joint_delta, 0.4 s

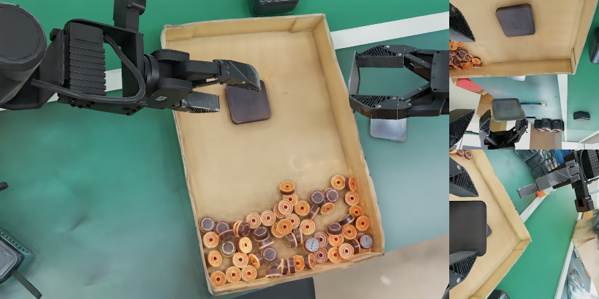R joints -58 -74 84 -111 -65 9 31, 414 -125 183, 20 84 -51, 91 -35 -21, 74. L joints -58 57 -77 -93 140 50 3, 386 54 176, 3 -88 -47, 5 -47 88, 88. Camera 146 216 859, 22 -19 -96, -5 -98 18

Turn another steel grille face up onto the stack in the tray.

R574566506561544295546488 L548510529553375552222501
